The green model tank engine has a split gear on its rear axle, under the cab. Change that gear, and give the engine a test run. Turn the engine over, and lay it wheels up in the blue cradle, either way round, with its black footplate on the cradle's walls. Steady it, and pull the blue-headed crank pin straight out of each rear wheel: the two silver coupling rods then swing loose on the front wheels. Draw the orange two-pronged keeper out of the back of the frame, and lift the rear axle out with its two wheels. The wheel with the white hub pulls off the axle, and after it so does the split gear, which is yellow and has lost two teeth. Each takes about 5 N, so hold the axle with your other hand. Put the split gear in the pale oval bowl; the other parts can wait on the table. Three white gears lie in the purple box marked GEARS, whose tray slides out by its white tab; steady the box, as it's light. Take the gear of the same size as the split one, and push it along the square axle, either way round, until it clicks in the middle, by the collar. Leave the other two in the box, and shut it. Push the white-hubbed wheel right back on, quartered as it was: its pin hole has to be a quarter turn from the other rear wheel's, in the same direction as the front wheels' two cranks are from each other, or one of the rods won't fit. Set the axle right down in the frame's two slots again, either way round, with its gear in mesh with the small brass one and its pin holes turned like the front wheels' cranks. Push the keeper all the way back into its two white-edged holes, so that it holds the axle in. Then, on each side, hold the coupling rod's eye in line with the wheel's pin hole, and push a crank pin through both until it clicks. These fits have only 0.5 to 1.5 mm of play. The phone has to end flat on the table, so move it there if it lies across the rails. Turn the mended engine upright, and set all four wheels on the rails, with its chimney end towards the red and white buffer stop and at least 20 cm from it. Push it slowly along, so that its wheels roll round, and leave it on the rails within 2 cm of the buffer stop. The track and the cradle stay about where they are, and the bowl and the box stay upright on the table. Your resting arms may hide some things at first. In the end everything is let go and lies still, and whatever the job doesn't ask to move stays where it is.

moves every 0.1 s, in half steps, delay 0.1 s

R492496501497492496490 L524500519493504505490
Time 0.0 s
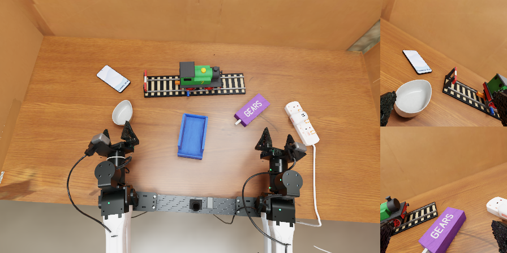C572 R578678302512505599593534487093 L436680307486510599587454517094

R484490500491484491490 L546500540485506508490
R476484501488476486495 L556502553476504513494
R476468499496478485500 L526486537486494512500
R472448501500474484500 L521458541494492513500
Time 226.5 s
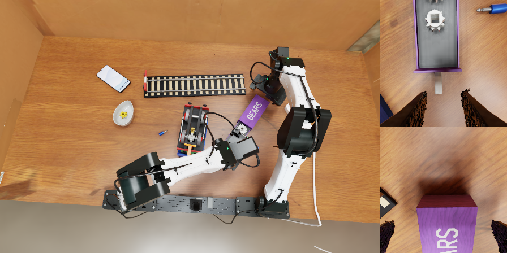C572 R580710353502600507581502441093 L541711290522594525580497440032

R497540475492494501500 L479550504499494508500
R497536475492496501500 L475548505499496510500
R497530475492496501500 L473540505499496510500
R497532475490496501500 L475536503499496510500
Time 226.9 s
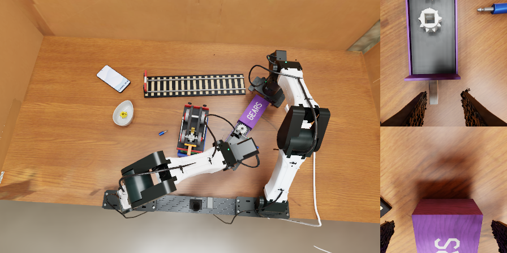C572 R580714352502600508581503441093 L542715290523594525581496441032

R499532478490496501500 L477536503499496510500
R499536478490496501500 L477540503499496510500
R499536476492496501500 L477540503499496508500
R499532476492496501500 L475536503499496508500
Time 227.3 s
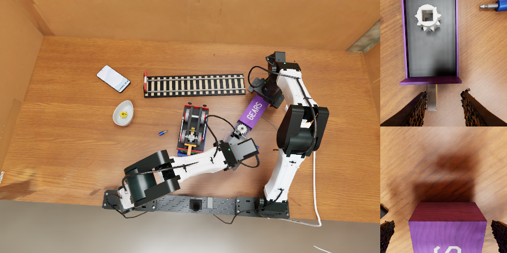C572 R580716353502600507581503441093 L543718291523594525581496441032

R497526473490496501500 L473532503499496510500
R497520475492496501500 L474528501499496510500
R499518476492496501500 L473524503499496508500
R499518476492496501500 L473522503499496508500
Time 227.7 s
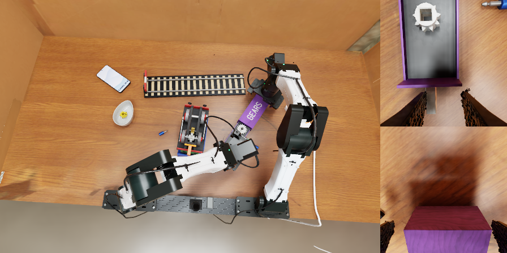C572 R580717352502600507581502441093 L543719291522594525581496441032

R499516476492496501500 L473522503499496508500
R498512482494496501500 L473522503499496508500
R499506490 L477518503499496508500
R498502496 L477518503499498508500
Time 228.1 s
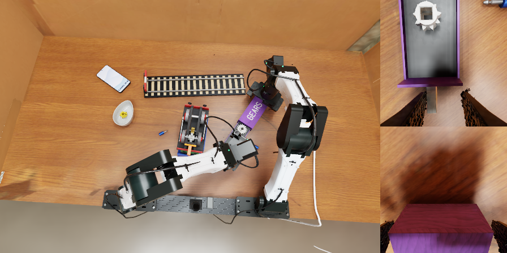C572 R580720350502600504582501443093 L542720291522594525581496441032

L477518503499498508500
L477518503499498508500
L478518501499498508500
L478518501499498508500
L477518503499498508500
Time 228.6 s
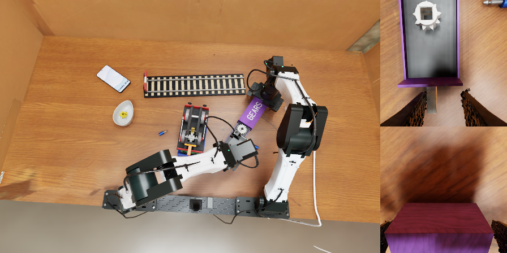C572 R580720349502600504582500443093 L542720291522594525581496441032

L477518503499498508500
L478518501499498508500
L478518501499498508500
L477518503499498508500
R498498500500502500468 L477518503499498508467
R500498500500502500468 L478518501499498508467
R500498500500502500485 L487516494493500505489
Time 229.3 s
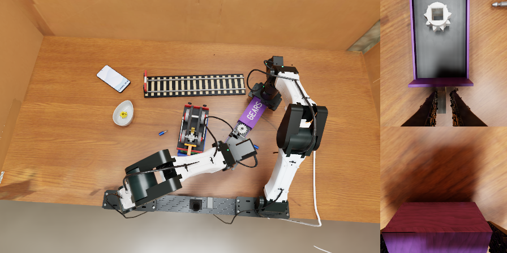C572 R580720350502600504582501443073 L541720292520594528582499442006

R500498500500502500492 L493516487492502503500
R500498500500500500492 L493516487494502503500
R500498500500500500492 L493516487494502503500
L493516487494502503500
L493516487492502503500
L493516487492502503500
L493516487492502503500
R500498500500504500490 L498516504494504503500
R500498500500508500490 L502516520494506503500
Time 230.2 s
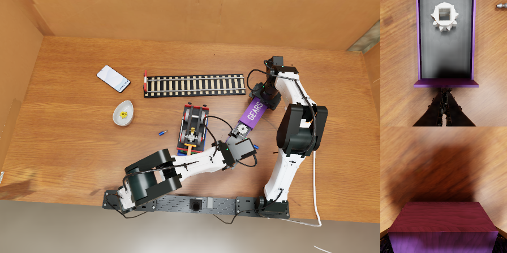C572 R580720350502600504582501443070 L540720293520594528582500443000

R500498500500510500490 L506514535494510503500
R500498500500514500490 L510514548496510503500
R500498500500516500490 L514516554497512506500
R500498502500516500490 L514516554497512506500
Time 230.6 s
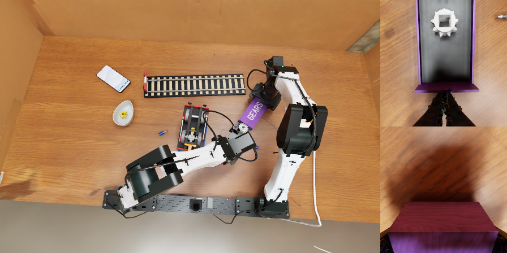C572 R580720349502600503581500442070 L541720296522594526580498441000

R498498504502516500490 L512516552497512506500
R498498504502516500490 L510516550497512506500
R496500503502516502490 L510518552497512508500
R496500503502516502490 L510518554497512508500
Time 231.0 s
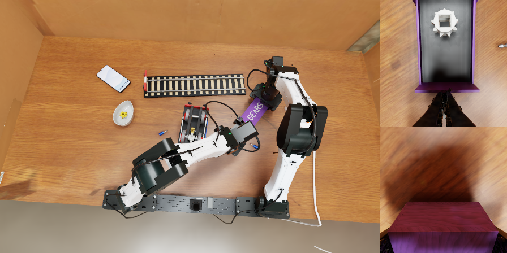C572 R581720349504600502578498438070 L546719305524594525577497436000

R495500505502516502490 L512518554499512506500
R493500505502516502490 L512520554499512506500
R493500505502516502490 L512520554499512506500
R493500505502516502490 L514520552497512508500
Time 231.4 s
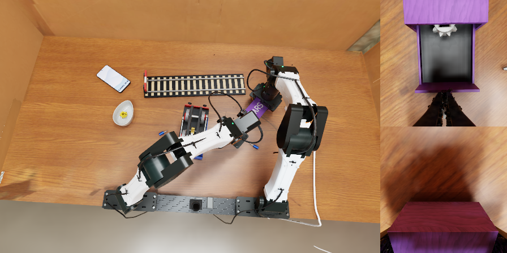C572 R581720348504600502575498434070 L549719312525594523574497432000

R493500505502516502490 L512520550497510508500
R493500507502514502490 L511522546499508506500
R493500507502514502490 L507522539499508506500
R493500507502510502490 L501522526497506506500
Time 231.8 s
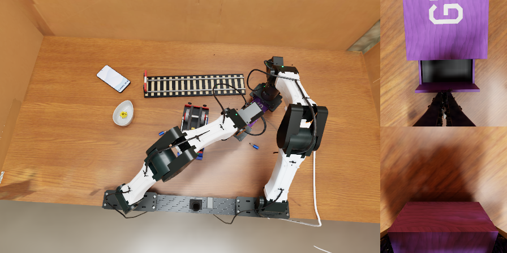C572 R581720348504600501572498431070 L552719319525594522571498429000

R493500507502510502490 L499522524497504506500
R493500509502510502490 L499524522497504506500
R493500509502510502490 L503524525500504504500
R493500509504508502490 L503524525500504504500
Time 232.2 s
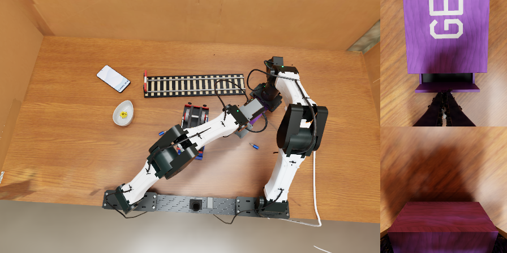C572 R581720348504600501570498429070 L554718322525594522569498428000

R493500509504506502490 L503524523497504506500
R493500509 L504524519497504506500
R495500509 L500524514498504504500
R495500507 L499524510498502504500
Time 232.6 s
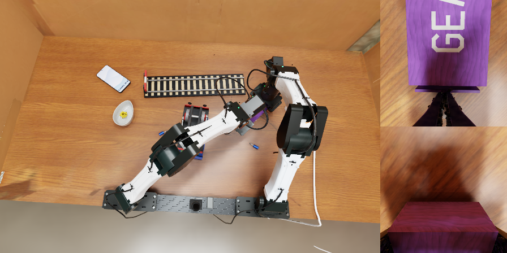C572 R581720348504600501568498427070 L555718324525594522568499427000

R495500505 L499524506496502503500
R496500503 L500524504496502503500
R496498503 L500524504496502503500
R498500504 L500524502496502503500
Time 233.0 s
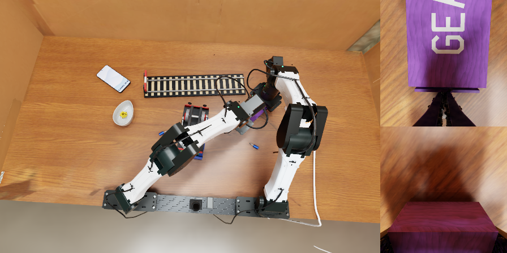C572 R581720349504600502568499426070 L555718325525594522568499427000

R498500502 L498524500496502503500
L496524498496502503500
L496524498496502503500
L498524498496502503500
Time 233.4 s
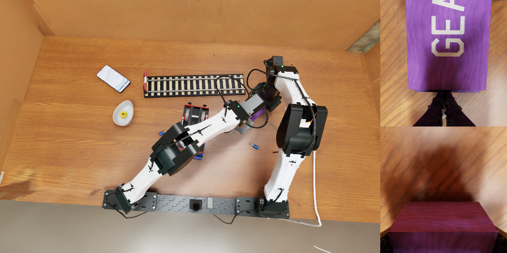C572 R580720349503600502568499426070 L555718326525594523568499427000

L498524496496502503500
L498522496496502503500
L497522496495502505500
L497522496495502505500
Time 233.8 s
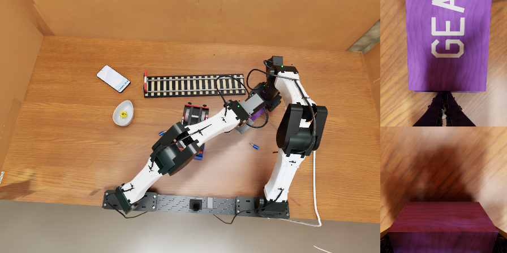C572 R580720349503600502568499427070 L555718326525594523568499427000

L497522496496502503500
L497522496496502503500
L497524496496502503500
R500500502 L498520498500502502500
R500502502 L502518500502502498500
R500504502 L504516500504502497500
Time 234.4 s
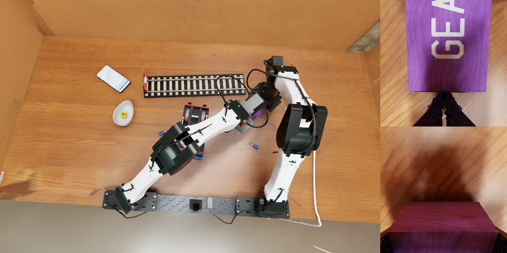C572 R580720349503600502568499427070 L555718326525594523568499427000

R500506502 L506514503507502495500
R500504500 L508510503507502493500
R500506498 L509508505509502493500
R500506496 L510508501507504495500
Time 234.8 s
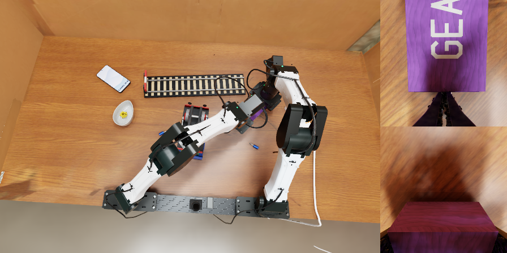C572 R580720350503600504569501428070 L555719327528593525568499427000

R500506496 L510508501504502497500
R500506496 L510508501
R500506496 L508508501
R501506494 L508508499
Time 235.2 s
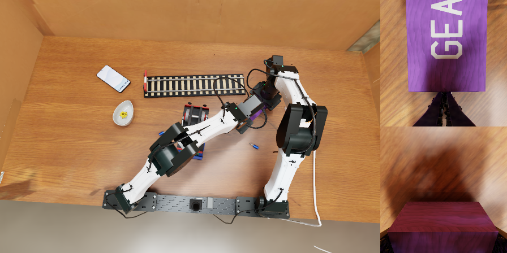C572 R580719350503600504569501428070 L555718327529592526568500427000

R501506494 L508508499
R501506494 L508508499
R501506494 L508508499
R501506494 L508508499
R501506494 L508508499
R501506494 L508508499
R501506494 L508508499
R501506494 L508508499
R497506492 L510508501
R493506489 L510506503
R492506487 L512504503
R488506484 L511504505
R488506484 L511504505
R490506485 L513504506
R488506482 L511504505
R488506482 L513504506
R488506482 L513504506
R488504484 L511504505
R488504484 L511504505
R488504484 L511504505
R488504484 L511504505
R488504484 L511504505
R488504484 L511504505
R488504484 L513504506
R488504484 L511504505
R494504485498502500516 L506500503502500498534
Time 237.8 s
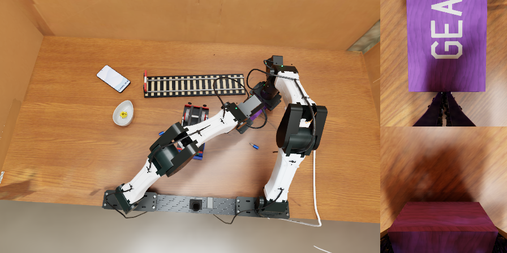C572 R580720350503600504568500427070 L555718327529592527568500427000

R499502488496502500516 L500494502500498498534
R505500491496498500511 L493480493498498500520
R523496497497494496500 L492466479
R524468501498492496500 L478434485496502498500
